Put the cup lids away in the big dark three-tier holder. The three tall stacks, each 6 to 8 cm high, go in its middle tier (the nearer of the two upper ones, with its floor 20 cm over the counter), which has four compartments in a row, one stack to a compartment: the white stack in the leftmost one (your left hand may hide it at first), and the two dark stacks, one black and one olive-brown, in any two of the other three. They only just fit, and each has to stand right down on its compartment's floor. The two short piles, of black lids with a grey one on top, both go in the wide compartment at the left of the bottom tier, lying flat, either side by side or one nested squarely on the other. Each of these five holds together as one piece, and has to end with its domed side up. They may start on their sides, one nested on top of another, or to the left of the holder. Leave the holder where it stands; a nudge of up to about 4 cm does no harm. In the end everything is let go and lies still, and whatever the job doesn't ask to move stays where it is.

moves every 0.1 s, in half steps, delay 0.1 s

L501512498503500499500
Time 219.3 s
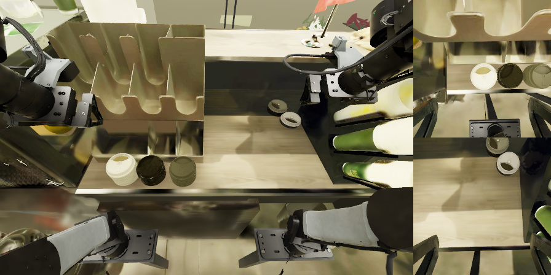C550 R577570338500588547600500499098 L429569317500588547600501499098

L502522496
L502538495508502497500
L503546493513502495500
L508562488518504493500
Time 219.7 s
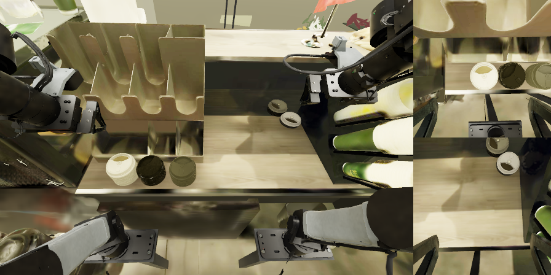C550 R577570338500588547600500499098 L428576317499588547600500501098

L511570490523506493500
L515576491525508494500
L516578494527508494500
L517576497526510496500
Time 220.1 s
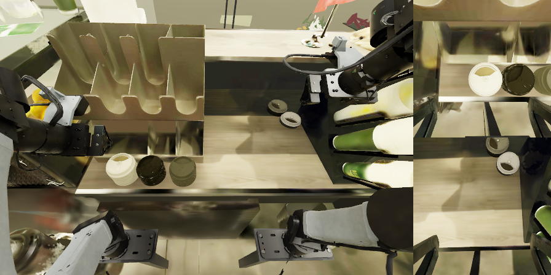C550 R577570338500588547600500499098 L427591315500582557600499501098

L516574498523510497500
L515564505522510499500
L516556509521508498500
L513546510516508498500
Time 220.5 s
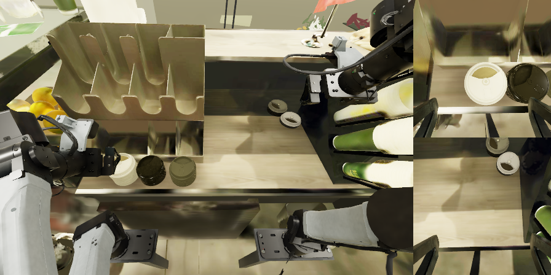C550 R577570338500588547600500499098 L428604314500575566600501499098

L512536512512506497500
L509520510510506498500
L509510509508504497500
L510502507508504497500
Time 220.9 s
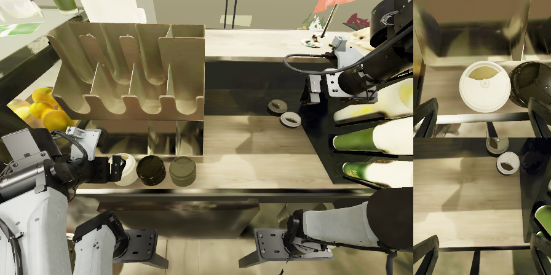C550 R577570338500588547600500499098 L429610315501573568600501498098

L508500508510504498500
L508496508508504497500
L508494506508504497500
L508492506505504498500
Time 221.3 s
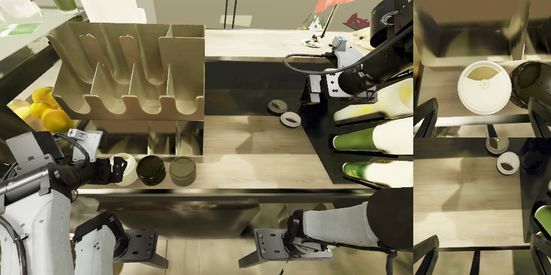C550 R577570338500588547600500499098 L429611316501572569600501497098

L506492505505504498500
L506490505505502498500
L506490505505502498500
L506490505505502498500
L505490504505502498500
L505490504505502498500
L505492504505502498500
L505492504505502498500
L505492504505502498500
L505492504505502498500
L502512516503500499500
L498532525499500497500
L499552526494498495500
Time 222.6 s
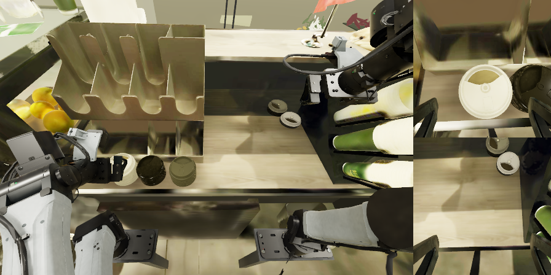C550 R577570338500588547600500499098 L429611318501570571600502496098

L500562524492496494500
L500556520493496497500
L500548515493494497500
L498536510493494497500
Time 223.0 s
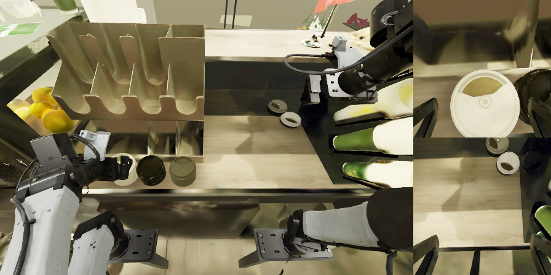C550 R577570338500588547600500499098 L429619322503570571600500495098

L498526505494494499500
L499510502500496500500
L502498501504498502500
L502496501
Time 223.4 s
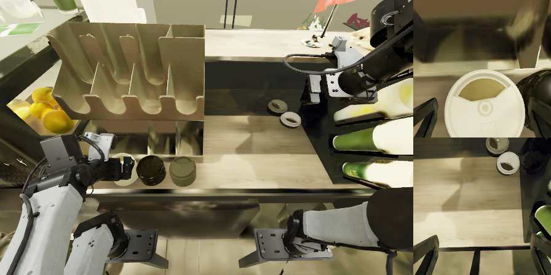C550 R577570338500588547600500499098 L429623323503572570600499496098

hold
hold
hold
hold
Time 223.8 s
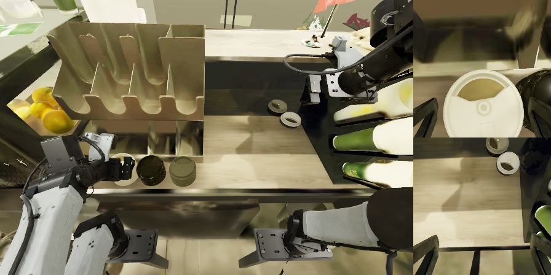C550 R577570338500588547600500499098 L430623324503571570600499496098

hold
L498500499499500502495
L498500499499500502495
L498500499500500500490
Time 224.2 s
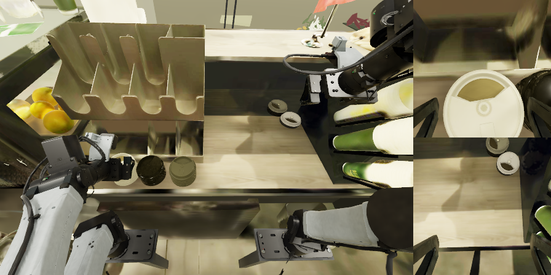C550 R577570338500588547600500499098 L430623324503571570600500497094

L500500500500500500490
L500500500500500500490
L500500500500500500490
L500500500500500500490
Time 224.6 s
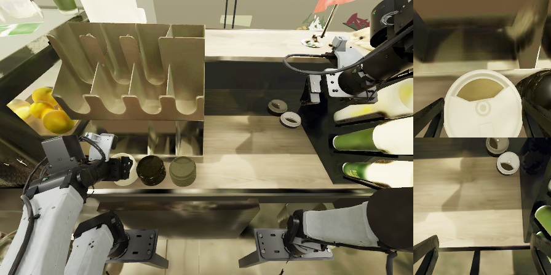C550 R577570338500588547600500499098 L429623324503571570600500497081

L500500500500500500490
L500500500500500500495
L500472500500500500495
L500444500500500500495
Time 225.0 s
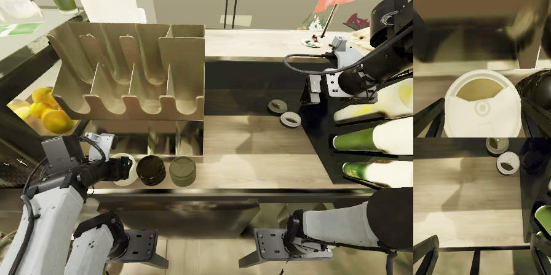C550 R577570338500588547600500499098 L430623323503571570600499497080

L498408504502500501505
L492374514509500504500
L484350517508498506500
L476346514504496506500
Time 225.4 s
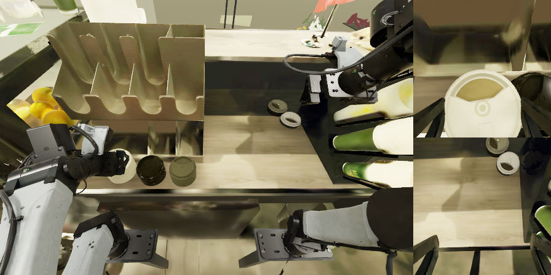C550 R577570338500588547600500499098 L430609322503573568600498497081

L468344512501494507500
L461344509502492510500
L457348507504490511500
L456352505505492513500
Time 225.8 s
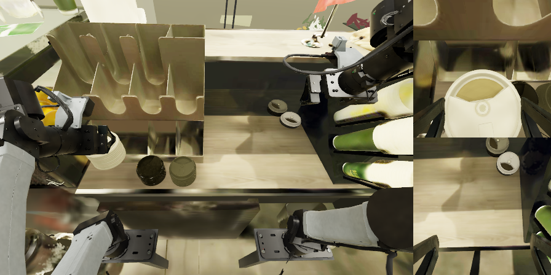C550 R577570338500588547600500499098 L426585322500575566600499502081

L458356505505492513500
L458360505507492514500
L459366508509494515500
L459374508509494515500
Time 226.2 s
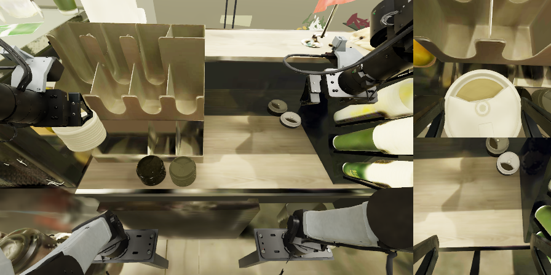C550 R577570338500588547600500499098 L421564323494575566600502507081

L462382522512498512500
L464386532515500511500
L469410550514506504500
L473432565512510499500
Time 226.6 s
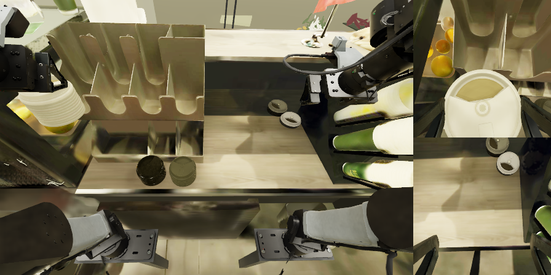C550 R577570338500588547600500499098 L415547328490572569599506509081

L480460570508514492500
L487478569504514491500
L497486551503512493500
L503488537504510495500
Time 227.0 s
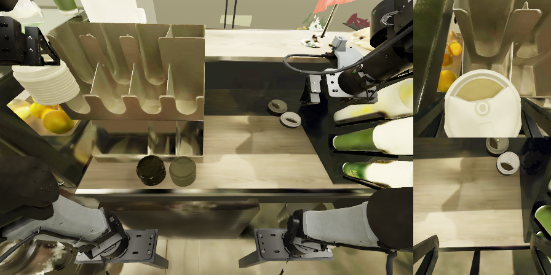C550 R577570338500588547600500499098 L410545339495572569600502506081

L509486524504510495500
L511484520506508496500
L509486515506506496500
L509486510505506498500
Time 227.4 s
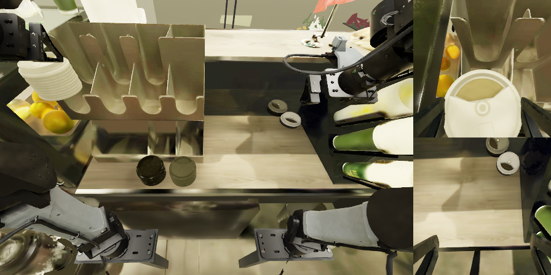C550 R577570338500588547600500499098 L410545342497573568600501503081

L508484508505504498500
L508486508505504498500
L508488506505504498500
L506488505505504498500
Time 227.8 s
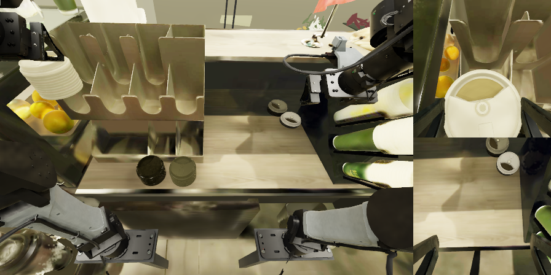C550 R577570338500588547600500499098 L410545342497573569600501503081

L506488505505504498500
L506488505505504498500
L506488505503504497500
L506488505505504498500
L505490504503504497500
L505492504
L505492504
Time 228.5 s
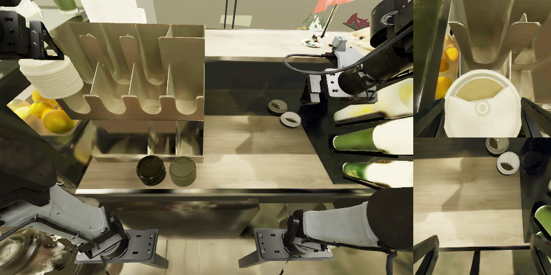C550 R577570338500588547600500499098 L411544342498572569600500503081

L503492503
L504492502
L504492502
L504494502
L504494502
L504494502
L504494502
L504494502
L504498521
L504504539
L503510552
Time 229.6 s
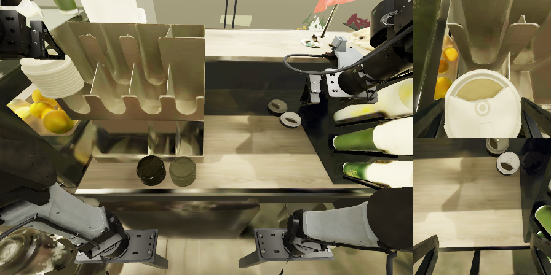C550 R577570338500588547600500499098 L411544344499572570600500502081

L498516554
L496524549498498499500
L493532545
L491548529494496499500
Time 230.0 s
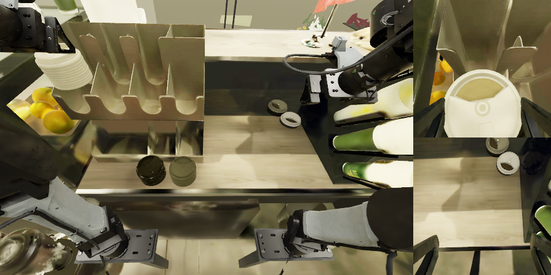C550 R577570338500588547600500499098 L412545354501569572600500499081

L491558516494496499500
L494564499494496499500
L501550487
L502542486
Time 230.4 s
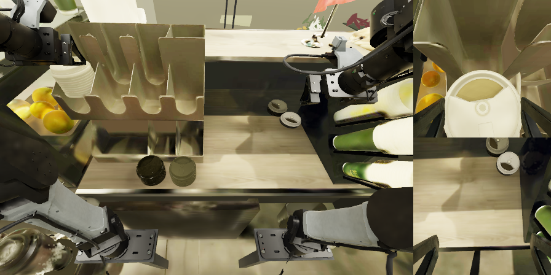C550 R577570338500588547600500499098 L411556357502571570600498499080

L501548487
L500546489
L500542489
L500526489
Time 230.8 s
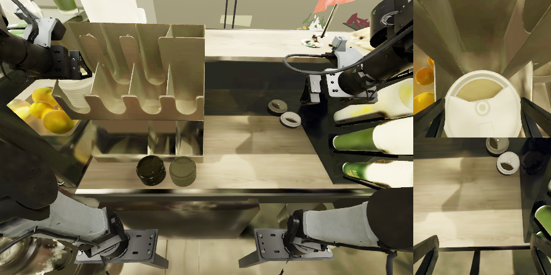C550 R577570338500588547600500499098 L411565357502571570600498499080

L500514489
L500504491
L500500491
L500498491
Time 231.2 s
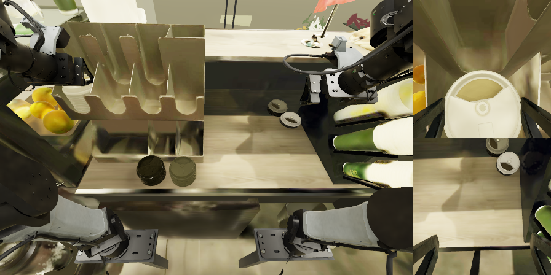C550 R577570338500588547600500499098 L411567356502571570600498499080

L499498493
L499498493
L499498493
L499498493
L499498493
L499498493
L499496493
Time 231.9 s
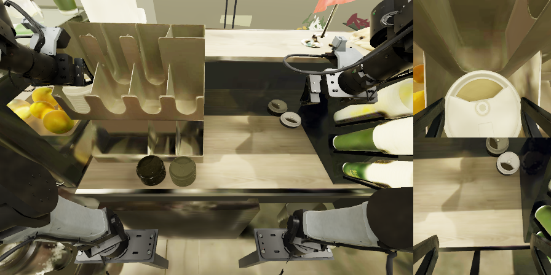C550 R577570338500588547600500499098 L411567356501571570600499500080

L500496496
hold
hold
hold
L501500498500500500514
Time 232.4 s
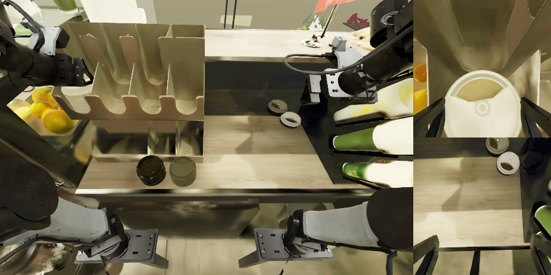C550 R577570338500588547600500499098 L411566356500571570600499500080

L499500497500500500506
hold
L499510502
L498510504
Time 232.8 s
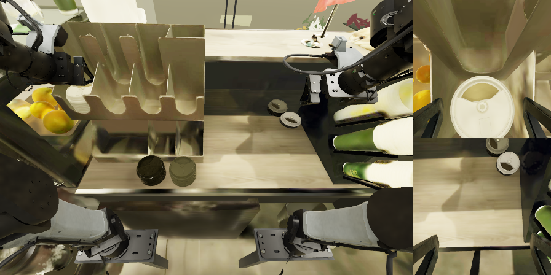C550 R577570338500588547600500499098 L411565355499570571600501501087

L498510504
L498510504
L498510504
L498510504
L498510504
L498510504
L498510504
L498510504
L499508502
L499506502
L499504502
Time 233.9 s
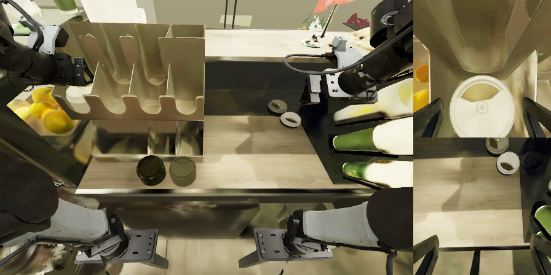C550 R577570338500588547600500499098 L411566355500571571600500501086

L499504502
L499504502
L499504502
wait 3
L498484495
L499466488
L499444462
L503424440507502503500
L524442421508504506500
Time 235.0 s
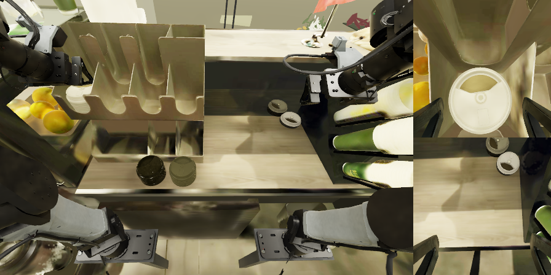C550 R577570338500588547600500499098 L412564350502576565600496502086

L550468408507506510500
L576510409502508510500
L583552417497510507500
L580584433492510508500
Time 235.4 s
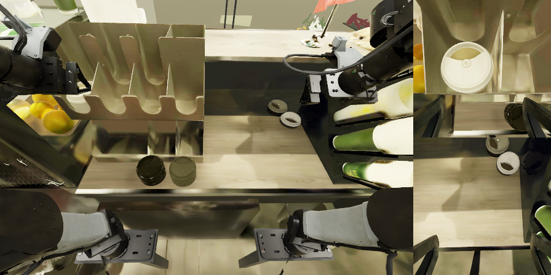C550 R577570338500588547600500499098 L422565336504576565600498497086

L571596440492508508500
L568598441497508507500
L565598442501508507500
L562602444504510506500
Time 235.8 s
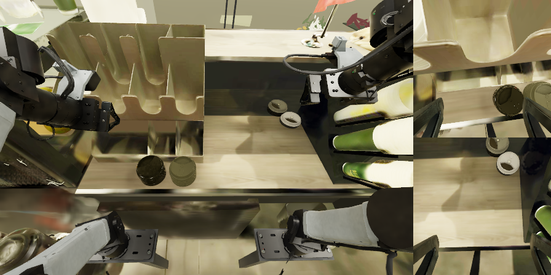C550 R577570338500588547600500499098 L436583327509579561599500486086

L559604447503512503500
L551600455504510502500
L545592463506510501500
L532578477507508499500
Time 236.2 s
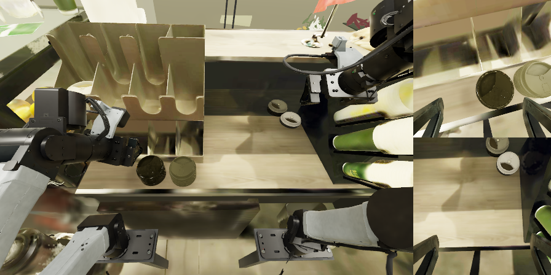C550 R577570338500588547600500499098 L448601318516578561597500474086

L524568486505504498500
L515550496
L510538498504500500500
L502520501506498501500
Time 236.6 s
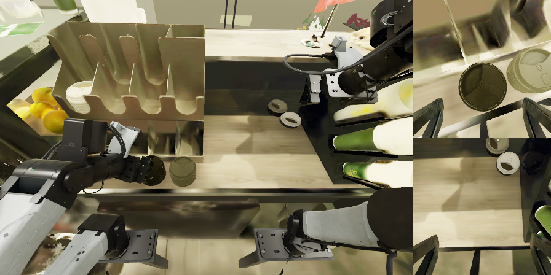C550 R577570338500588547600500499098 L452611317520576561595499469086

L499514502
L499506502
L497500503504496502500
L495496502505496502500
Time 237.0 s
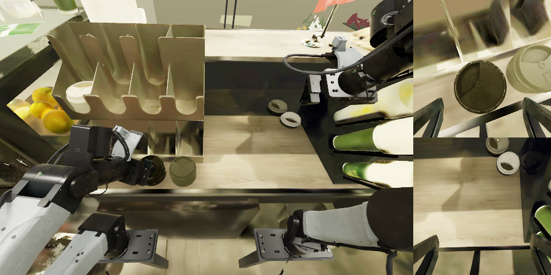C550 R577570338500588547600500499098 L453614316521576561595499469086

L495496502505496502500
L497496503505496502500
L497496503506496501500
L494496504506496501500
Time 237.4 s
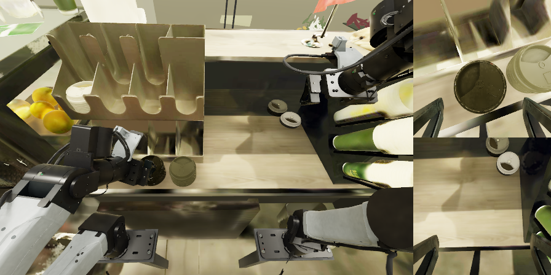C550 R577570338500588547600500499098 L453614316521576561595499469086

L494496504506498501500
L494496504505498502500
L495496502505498502500
L495496502505498502500
L494496504505498502500
L494496504505498502500
L496518514503496503512
L497542523498496504512
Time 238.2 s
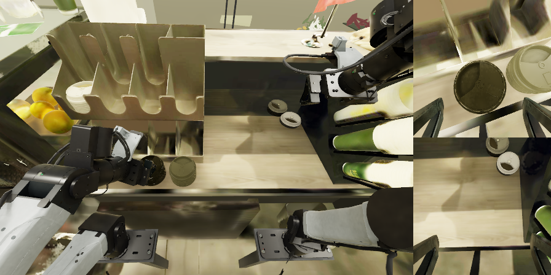C550 R577570338500588547600500499098 L453614317521575562595499469091

L496558524496496505506
L497558523498496505500
L497546521500496504500
L499540517
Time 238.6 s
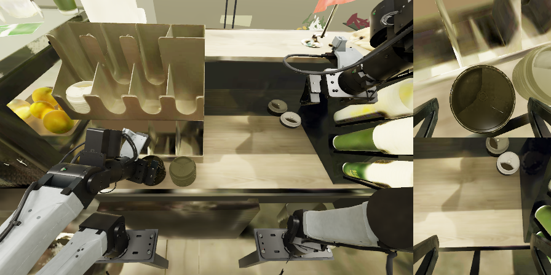C550 R577570338500588547600500499098 L454622321520577561595499469097

L500532511
L499522508
L498504505506496501500
L498492504509498500500
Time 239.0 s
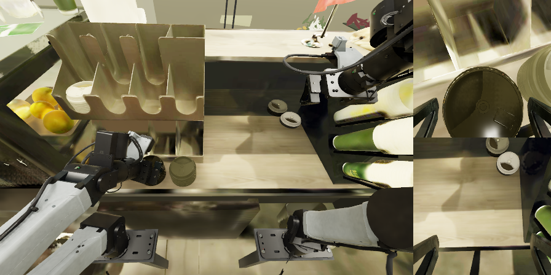C550 R577570338500588547600500499098 L454627323520577560595499470097

L499490502507498499500
L499492502506498501500
L499492502506498501500
L498492504506498501500
L497494503506498501500
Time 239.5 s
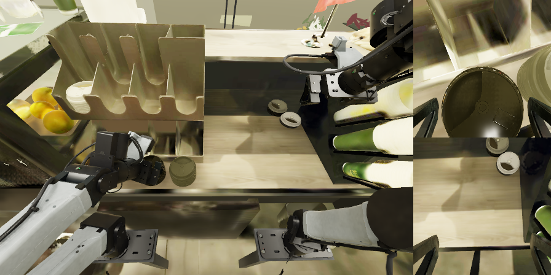C550 R577570338500588547600500499098 L454627323520577560595499469097

L497494501
L497494501
L497496503
L497496503
L497496501
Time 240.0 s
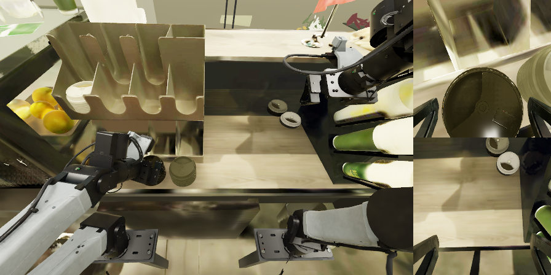C550 R577570338500588547600500499098 L454626323520577561595499469097

L497496501
L497496501
L497496503
L497496501
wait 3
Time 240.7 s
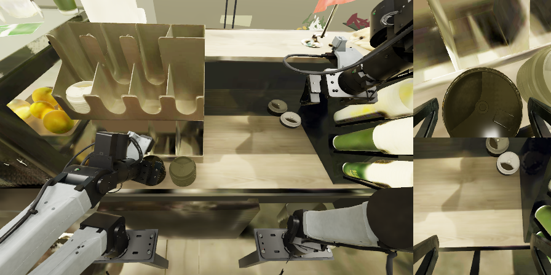C550 R577570338500588547600500499098 L454626323520576561595499469097

hold
hold
hold
hold
